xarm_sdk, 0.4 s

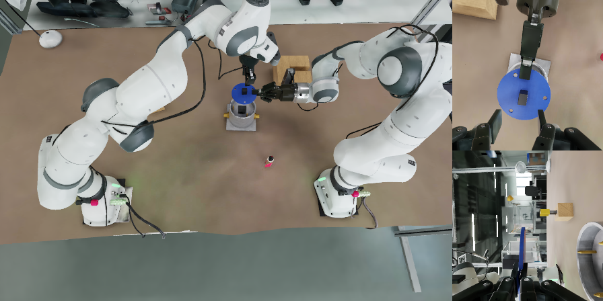R 372 -167 219, 4 100 -1, 1 -1 -100, 6. L 369 -123 324, 0 0 -100, -99 -14 0, 48. Camera -260 -12 1160, 36 -2 -93, -4 -100 1
right.set_servo_cartesian([371.6, -167.2, 219.0, -90.5, -0.7, -2.2])
right.set_gripper_position(58)
left.set_servo_cartesian([369.1, -122.5, 324.3, -179.8, 0.0, -82.2])
left.set_gripper_position(470)

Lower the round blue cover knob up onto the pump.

right.set_servo_cartesian([374.1, -166.8, 218.0, -89.9, -0.1, -2.2])
right.set_gripper_position(0)
left.set_servo_cartesian([369.1, -122.5, 324.3, -179.8, 0.0, -81.8])
left.set_gripper_position(471)
